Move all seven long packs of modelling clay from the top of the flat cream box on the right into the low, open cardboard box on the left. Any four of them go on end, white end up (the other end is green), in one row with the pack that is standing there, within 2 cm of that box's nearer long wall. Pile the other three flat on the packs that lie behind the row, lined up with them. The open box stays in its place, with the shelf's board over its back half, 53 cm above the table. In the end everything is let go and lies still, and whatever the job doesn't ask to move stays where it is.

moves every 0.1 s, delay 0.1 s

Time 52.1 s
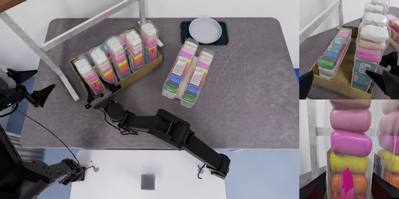C570 R437678339444483581582499557054 L407646325558540571578499437088

R501493500
R501494500
R511493484497500499500
R522493467493500496500
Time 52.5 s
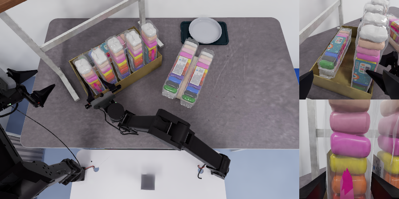C570 R438678338444483581582499557054 L407646325558540571578499437088

R534489458488500493500 L518503492498500501500
R543489459485500490500 L537506484497500502500
R555491474485499490500 L551508477497500503500
R564494488487498491500 L554511476496499503500
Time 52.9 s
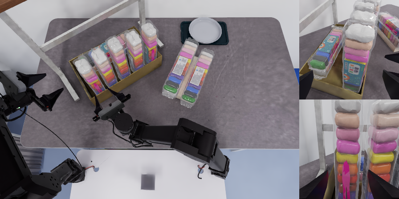C570 R452671323441499581581499559054 L418647321558542569577499436088

R566498498489497491500 L556515477496498502500
R565497500490495492500 L556516479497498501500
R565498502491495493505 L556516489500498499500
R565500502491496494505 L557516498501497497500
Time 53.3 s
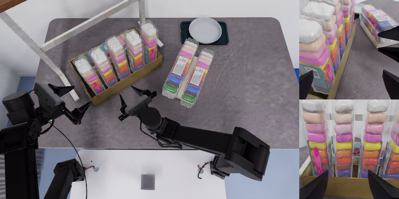C570 R478668323439515578579499561055 L442654311560547565574499433088

R565501501492496494509 L557515512504495496500
R565501500493496495507 L557513522506493495500
R565502498494497495510 L556510528507491495500
R564502497494497495507 L557508529508491494500
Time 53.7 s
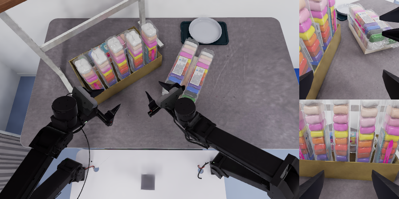C570 R504666325439524575577500563066 L466663314561545565574498432088

R564502494495498495510 L557507530510490493500
R564503491495499496507 L558507529511489493500
R564503487496500496510 L558507527512488492500
R563502484496501497507 L559507526512488491500
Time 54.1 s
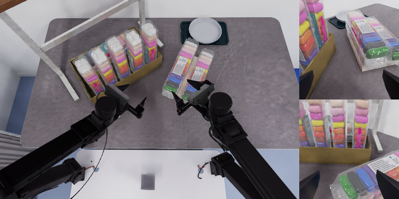C570 R531665325441531575579500562079 L489672323557538573579501439088

R561501481497502498507 L558507525513487490500
R560499479499503498500 L558510523513487490500
R559498477501505499500 L554511520513488490500
R557499475503506501500 L550513517512488490500
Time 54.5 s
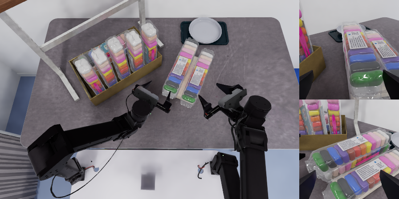C570 R557665321449535579584500554087 L513679332549523584586503449088

R553499475505508502500 L528505511508491493500
R549499476507509503500 L507498505504495496500
R526497484506504501500 L497492505503497497500
R505497493504499500500 L497496503502498499500
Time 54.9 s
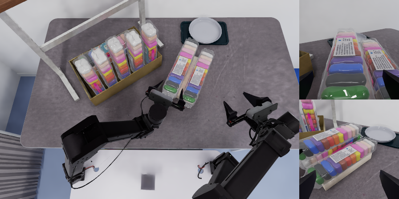C570 R579666313460530587591502541087 L523683335544513589589501455088

R496496498503498499500 L497498503
R497497499 L497499502
R498497499 L498499502
R498498499
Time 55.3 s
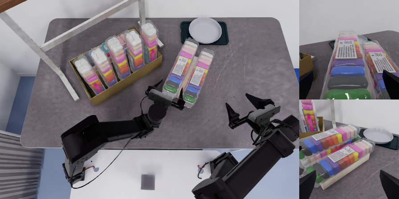C570 R580666312460529587591500542087 L523682335543512589590501456088

R498498499
hold
hold
hold
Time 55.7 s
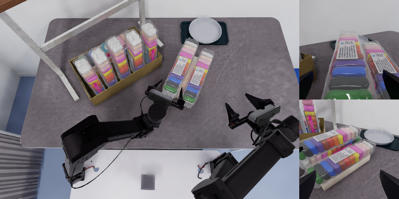C570 R579665312459528587591500543087 L523682336543512590590501457088

hold
L506509508500500499500
L511519515501499498500
L512524516
L511519514
L509511512
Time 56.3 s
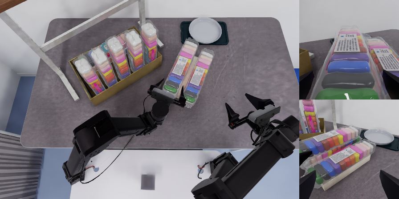C570 R579665312459528587591500543087 L525689341541511591591501459088

L506510509500501498500
L504506504500501499460
L503502501500502499460
L503499499500502499460
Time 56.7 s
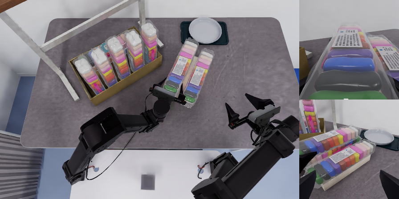C570 R579665312459528587591500543087 L527692344541510591591500459068

L502499499500501499460
L502499499500501499460
L503499499500501499460
L502499499500501499460
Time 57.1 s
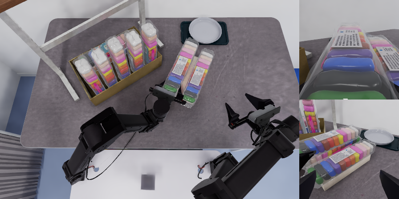C570 R579665312459528587591500543087 L527692345541510591591500459058

L502499499
L502500499
L502500499
L501500499
hold
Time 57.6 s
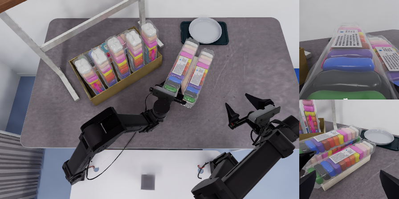C570 R579665312459528587591500543087 L527692345542510590591499458058

hold
L501484499501500499490
L501469499502500499490
L496449500504502498490
L490434504507503495490
L482431507507504495490
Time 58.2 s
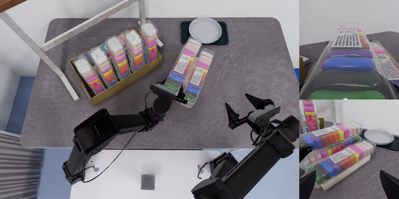C570 R579665312459528587591500543087 L528683343545509589589500455058

L477437507506505496490
L484462504504503498490
L493483502
L498496500
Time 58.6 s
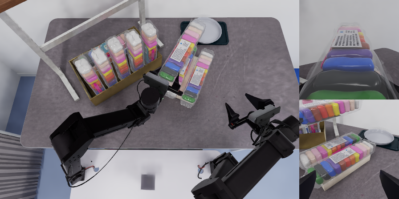C570 R579665312459528587591500543087 L522664345550502587587498450058

L498495501
L498492502
L498492502
L498492502
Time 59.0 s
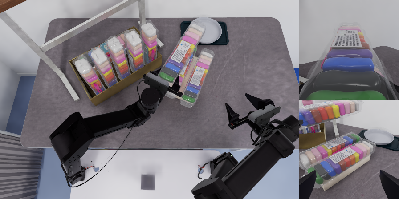C570 R579665312459528587591500543087 L522665345551503586586499449058

L498493502
L498494501
L498496501
L498497501
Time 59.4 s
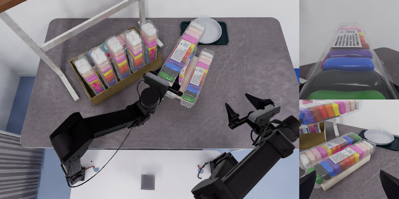C570 R579665312459528587591500543087 L522664345550501586586499450058

L499498501
hold
hold
hold
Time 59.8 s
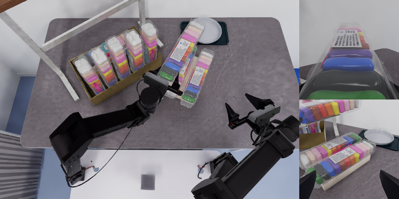C570 R579665312459528587591500543087 L522664345550501587587499450058

hold
L487480502501504500490
L475461504503507499490
L464447506504510497490
L460449506504511498490
L459459505502513500490
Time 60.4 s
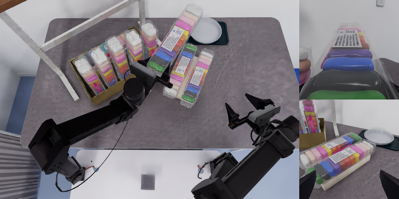C570 R579665312459528587591500543087 L510646348555494583583498445058

L457464506501512501490
L451472510499511501490
L447476514499510500490
L444482516498509500490
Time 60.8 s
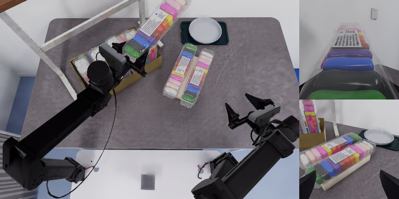C570 R579665312459528587591500543087 L490630352564490576576500435058

L443486517497509501490
L441492517496509501490
L440497517496508501490
L440505518495508501490
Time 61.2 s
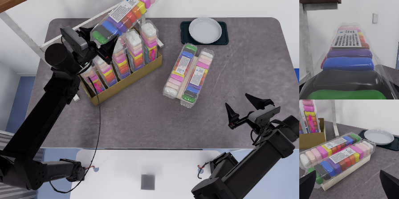C570 R579665312459528587591500543087 L465623359570490571571501430058

L439510518494507501490
L440516516494507501490
L441519514495507502490
L449530511495507502490
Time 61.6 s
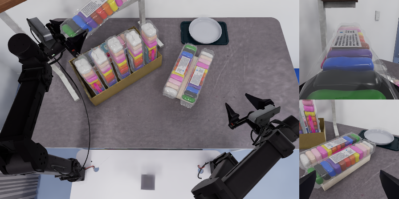C570 R579665312459528587591500543087 L440625365574494567567500426058

L456538509494506502490
L473547505495505501490
L484552503496504502490
L495552500497503502490
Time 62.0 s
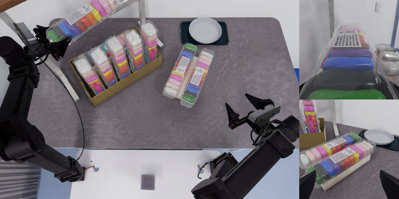C570 R579665312459528587591500543087 L424638368578499563563499422058

L499551499497502501490
L502545499497501501490
L504542499497500501490
L505537498
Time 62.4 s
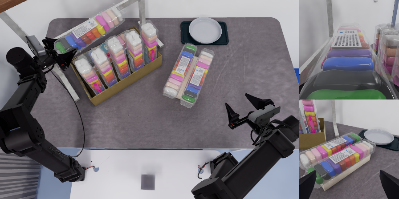C570 R579665312459528587591500543087 L423654367579501561561500421058

L505534499497500501490
L503523500
L502513500
L501509500497500499490
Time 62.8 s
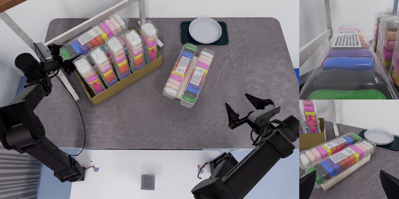C570 R579665312459528587591500543087 L424662367579503561561502421058

L501509500496500498490
L501509500496500498490
L501510500495500498490
L501507500496500499490
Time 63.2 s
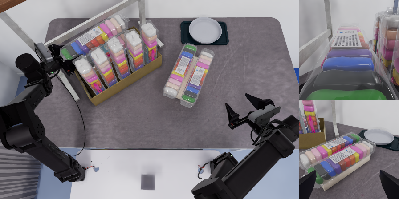C570 R579665312459528587591500543087 L425663367579503561561502421058

L500504500
L500502500
hold
hold
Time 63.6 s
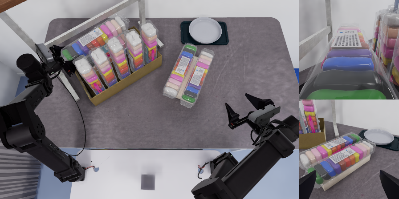C570 R579665312459528587591500543087 L425664367579504561562499421058

L499513500
L498526500
L498534501
L499532502
L501526509
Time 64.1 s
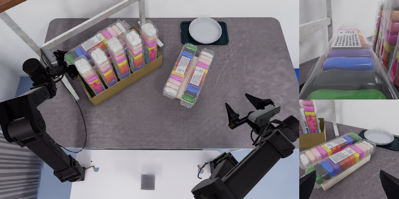C570 R579665312459528587591500543087 L424674367579504561562497421058

L503522514
L505514519501500501490
L505509521
L504507520501500502490
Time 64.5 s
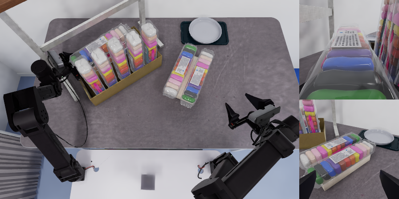C570 R579665312459528587591500543087 L425683373579504561561498421058

L504509517
L504510512499500502490
L504510509498500502490
L503509505
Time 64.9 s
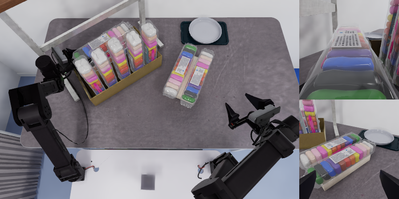C570 R579665312459528587591500543087 L427686379579506562562498421058

L502509503499500502490
L501505501
L501504500
L501504500
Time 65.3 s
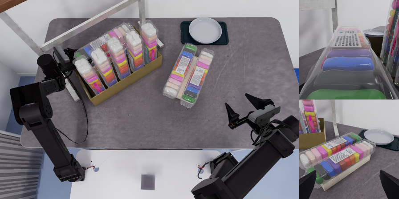C570 R579665312459528587591500543087 L427688380579508561562500421058

L501504500
L500504500
L501504500
L500503500
L500504500
L500503499
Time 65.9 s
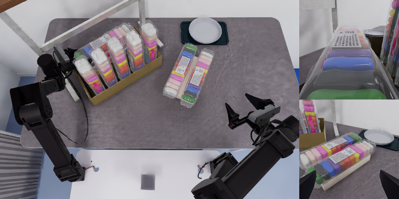C570 R579665312459528587591500543087 L427688380579508561562500421058

L500503499
L500503499
L500503499
L500502499
L500503500
L500502500
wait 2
L500501500499500500521
L500501500499500500521
L500501500500500500517
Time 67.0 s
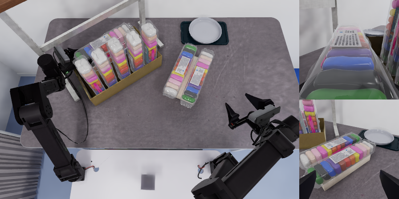C570 R579665312459528587591500543087 L427688380579509561561500421067

hold
hold
hold
hold
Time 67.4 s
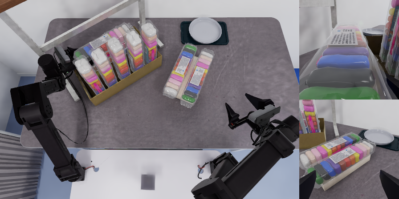C570 R579665312459528587591500543087 L428689380579509561561499421077

L492494495
L486489490
L481483486
L482477485502502500500
L485472482504503501500
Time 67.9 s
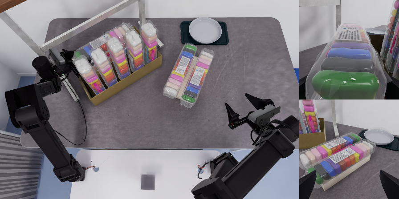C570 R579665312459528587591500543087 L422687377577510563564495423077

L487472480504503501500
L495474473504504501500
L503478467504504501500
L504474466505499502500
